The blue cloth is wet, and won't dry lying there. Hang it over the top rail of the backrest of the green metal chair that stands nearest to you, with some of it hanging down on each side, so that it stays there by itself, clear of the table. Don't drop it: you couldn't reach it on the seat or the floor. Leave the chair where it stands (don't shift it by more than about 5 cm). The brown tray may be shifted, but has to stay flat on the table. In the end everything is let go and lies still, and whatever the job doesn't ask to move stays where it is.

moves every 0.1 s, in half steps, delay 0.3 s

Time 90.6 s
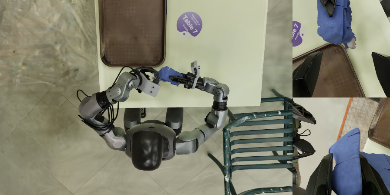C604 R515792201403503525510595530022e567790151 L498782198549586488457512410065e439747177

hold
hold
hold
hold
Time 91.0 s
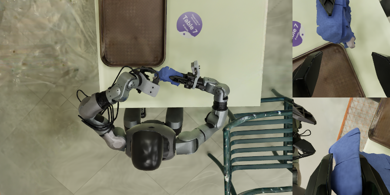C604 R515792201403503525510595530022e567790151 L498782198549587488457512411065e439747177

hold
R505502510502504498490e500500500
R520506536509518491490e498502498
R545512574516542482490e498504496
R583514610522566474490e497508494
R628510634525588467490e495510492
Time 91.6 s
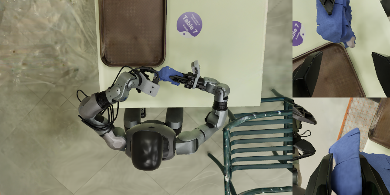C604 R517792202404504528512594530022e567790151 L498782199549587488457512410065e439747177

R681502643523608464490e495512490
R734492630519624464490e495512488
R780484593513636471490e495512488
R811482540510644477490e495514486
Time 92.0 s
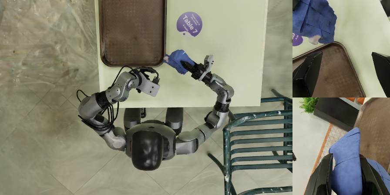C604 R536794224430513570544585529022e567791150 L498782199549587488457512410065e439747177

R712488508505596485490e497508488
R712490465501594490490e497508490
R732498423498606496490e497508490
R759502376498626500490e495512486
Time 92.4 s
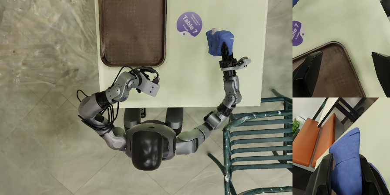C604 R577791235493513599564577494022e566793149 L498782199549587488457512410065e439747177

R724510348496618504490e495510486
R672514345495600507490e495508488
R620514366494576505490e497506490
R570510409494548503490e499504492
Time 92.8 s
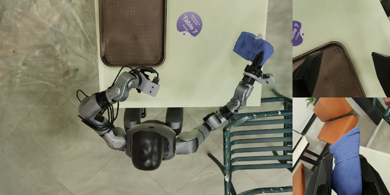C604 R621791218561515578542577452022e565794147 L498782199549587488457512410065e439747177

R532504455494524499490e500502496
R510502483494508497490
R502500496493502495490
R498498500495500494490
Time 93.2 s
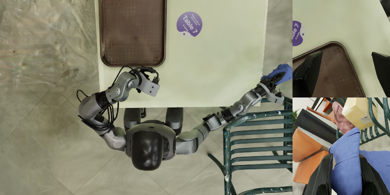C604 R637793200583520552518579441022e565795146 L498782199549587488457512410065e439747177

R498498500495500494490
R501496494497502494490e500502498
R512488477503510494490e498504496
R529480449516524494490e494508497
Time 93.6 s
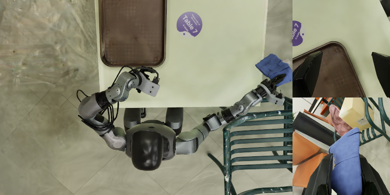C604 R637794199584520551518578441022e564795146 L498782199549587488457512410065e439747177

R544474413525540494490e490510497
R553474378533552493490e486514497
R551476344537564490490e484516498
R544486309539576490490e482518496
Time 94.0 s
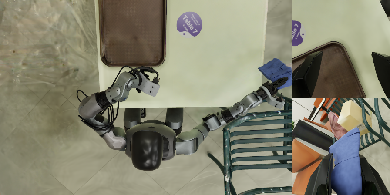C604 R641792191590515541511583445022e563797146 L498782199549587488457512410065e439747177

R523498279537586490490e478518496
R495512257535594489490e476520496
R461524245529598489490e473520495
R425532244523602490490e473520495
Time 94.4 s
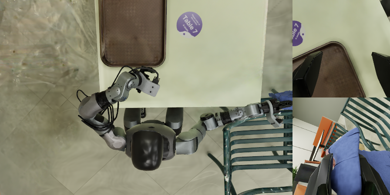C604 R649792160600507501493594465022e560800145 L498782199549587488457512410065e439747177

R392536257515600490490e471518495
R362536278505598491490e471518493
R345532308499594494490e473516493
R338522343494586497490e475514492
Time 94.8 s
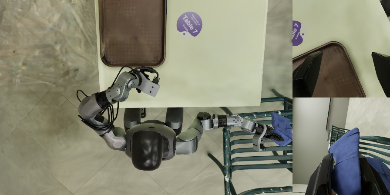C604 R638800115582510444483598491022e555803144 L498782199549587488457512410065e439747177

R345510376490574499490e477512494
R363502409486560499490e479510494
R394492438486546499490e485508493
R434488466488528499490e489504495
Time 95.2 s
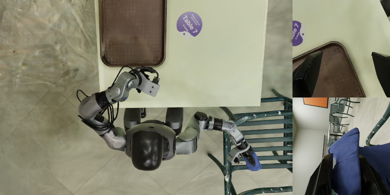C604 R609808085541511410482598504022e551805144 L497782199549587488457512410065e439747177

R473482487490512501490e496502496
R494482497490502501490
R504482500490498501490
R506484501490496501490
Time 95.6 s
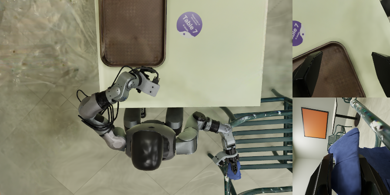C604 R595809078520509402483598506022e548806144 L497782199549587488457512410065e439747177

R508484501492496501490
R508484501492496501490
R508486501494496501490
R506490501494496501490
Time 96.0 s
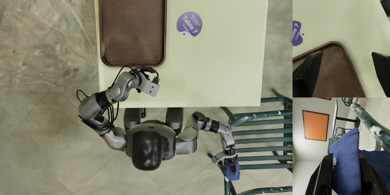C604 R594809078519508402482598505022e548806144 L497782199549587488457512410065e439747177

R502494500
hold
hold
hold
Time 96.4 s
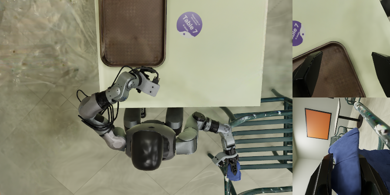C604 R595807078521506402482598502022e548806143 L497782199549587488457512410065e439747177

hold
hold
hold
hold
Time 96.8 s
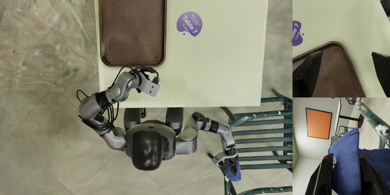C604 R595807078521505402482598501022e548807143 L497782199549587488457512410065e439747177

hold
hold
hold
hold
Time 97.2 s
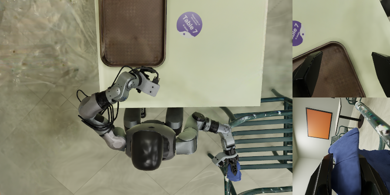C604 R595807078521505402482598501022e548807143 L497782199549587488457512410065e439747177

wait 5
R500500500502500498490e503498506
R498498498503500494490e504496518
R490496497505500489490e505490532
R481492494502500484490e504486544
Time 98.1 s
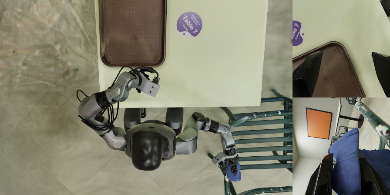C604 R595807078522505403482598501022e548806144 L497782199549587488457512410065e439747177

R471492491500502482490e505482552
R461494490500504484490e505478552
R455500492501504486490e503478548
R459500496497502490490e500480540
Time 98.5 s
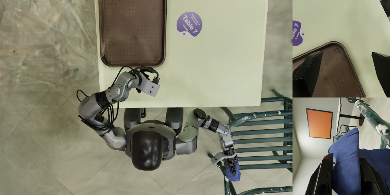C604 R592806078522504403490599502022e548804150 L497782199549587488457512410065e439747177

R472502499497502494490e501486526
R486502499e501492512
hold
hold
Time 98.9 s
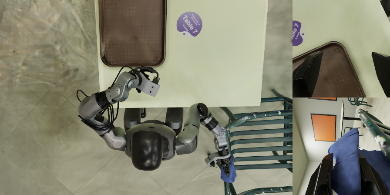C604 R586806077520502402495600501022e548801157 L497782199549587488457512410065e439747177

R504502504
R505502506
R504502504
hold
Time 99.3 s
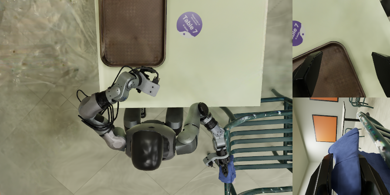C604 R584806076520501402495600500022e548801158 L497782199549587488457512410065e439747177

hold
R492508501501500494490
R484516500501500490490
R476524498501500486490
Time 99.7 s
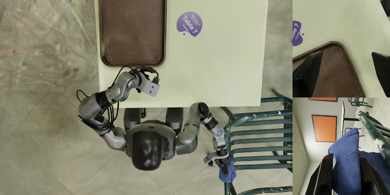C604 R585806077520502402496600501022e548801158 L497782199549587488457512410065e439747177

R474526497501500486490e460522484
R480518498501500490490e462522480
R482520498501500490490
R484524500503502488490
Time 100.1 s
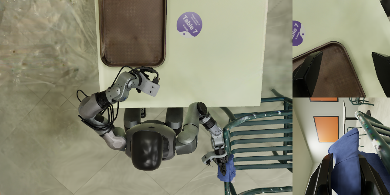C604 R582809077521501402504600501022e545802158 L497782199549587488457512410065e439747177

R478530496501502488490
R475532494501502488490e470514479
R482524496501500492490e467516475
R488524497501502492490
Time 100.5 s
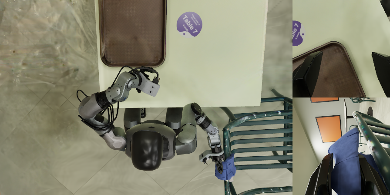C604 R579812077521499402512599502022e540805155 L497782199549587488457512410065e439747177

R492524499501502492490
R490528497501502494490
R489526495499502494490e486508479
R487524493499502494490e484510477
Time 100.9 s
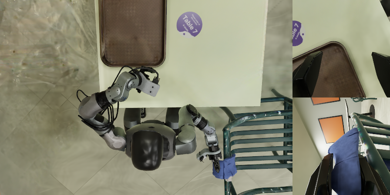C604 R578816077521498402517598502022e537806153 L497782199549587488457512410065e439747177

R489524495
R492518497502502496490
R491516495
R491516495500502498490
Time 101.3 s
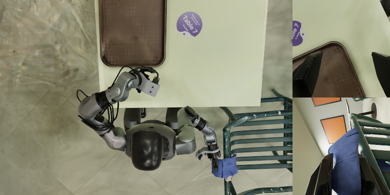C604 R577820077521497402523597502022e536807150 L497782199549587488457512410065e439747177

R489516493500502498490
R489514493
R489512493500502498490
R489512493
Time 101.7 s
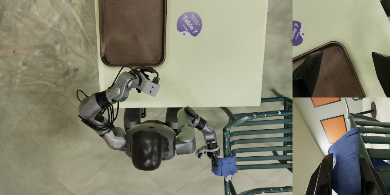C604 R577822077521497402525597503022e536808150 L497782199549587488457512410065e439747177

R489512493500504498490
R489512491
R491512493500502498490
R491510493
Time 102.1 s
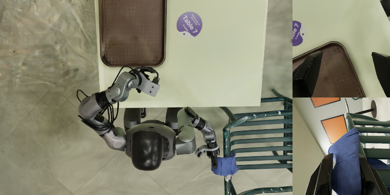C604 R577824077521497402528596503022e536808149 L497782199549587488457512410065e439747177

R491510493498502498490
R489512491
R489514493500504500490
R491512493500504498490
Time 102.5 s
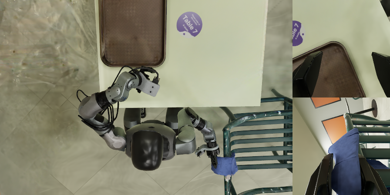C604 R577825077522496402530595502022e536808149 L497782199549587488457512410065e439747177

R491510493
R491508493
R489506493
R491504493
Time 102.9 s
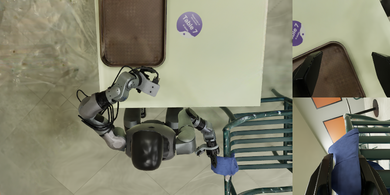C604 R577827077521495402532595502021e537808148 L497782199549587488457512410065e439747177

R491504493
R491502495
R494502497
R496500496
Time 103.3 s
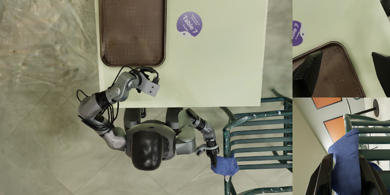C604 R577827077520495402531595502021e537808148 L497782199549587488457512410065e439747177

hold
hold
hold
hold
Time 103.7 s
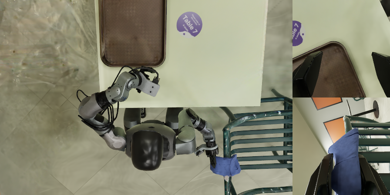C604 R576827076520495402531595501021e537808148 L497782199549587488457512410065e439747177

hold
R500500500500500500540
R500500500500500500540
R500500500500498500540
R500500502502498500532
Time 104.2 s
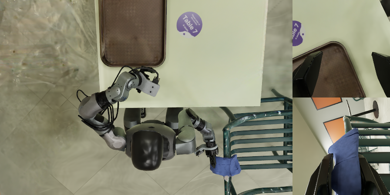C604 R576827076520495402531595501029e537808148 L497782199549587488457512410065e439747177

R502500502502500500518
R502500502500500500507
hold
hold
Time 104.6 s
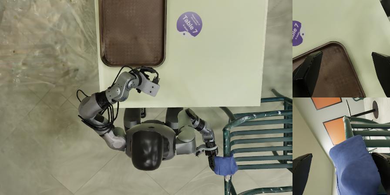C604 R576827076520495402531595502080e536808148 L497782199549587488457512410065e439747177

hold
R498510500
R494522501
R494524499
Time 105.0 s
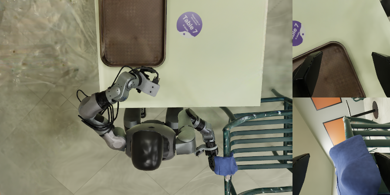C604 R576827076520495402531595502081e536808147 L497782199549587488457512410065e439747177

R491516509
R490506521
R491502527
R491500529
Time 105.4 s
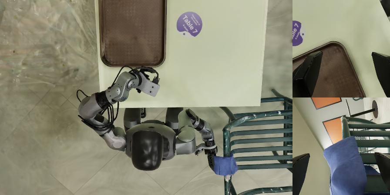C604 R575831077520495402530595502081e536808148 L497782199549587488457512410065e439747177

R489500529e499492526
R489500529e497490528
R494496517
R489494513
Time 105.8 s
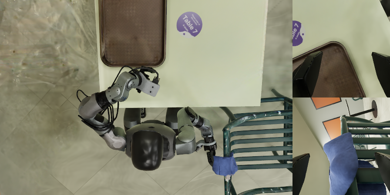C604 R574831083520496402530595502081e535807151 L497782199549587488457512410065e439747177

R486494517
R482494526
R480494526
R478494524
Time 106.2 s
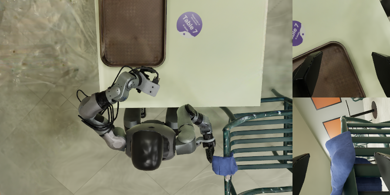C604 R572831086520495402530595502081e534806154 L497782199549587488457512410065e439747177

R478496522
R483496516
R476460526
R468424541
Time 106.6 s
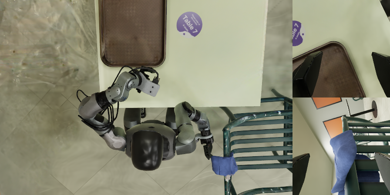C604 R569830091521495402530595501081e530804158 L497782199549587488457512410065e439747177

R474434527
R488460501
R495490494
hold
